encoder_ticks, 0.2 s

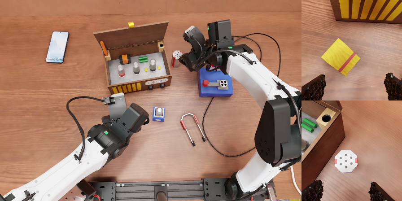R joints 11 110 78 -25 -19 -25, 470 -119 112, 48 40 -78, 65 -76 1, 56. L joints -42 72 37 -31 -25 -49, 250 120 86, 55 5 -83, 18 -98 6, 68. Camera 65 30 792, 32 -1 -95, -3 -100 0
2169,3305,2937,1762,1835,1764,56,1573,2873,2466,1698,1764,1492,68

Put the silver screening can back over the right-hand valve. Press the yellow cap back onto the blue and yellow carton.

2163,3317,2939,1784,1795,1742,55,1533,3010,2598,1566,1654,1168,68
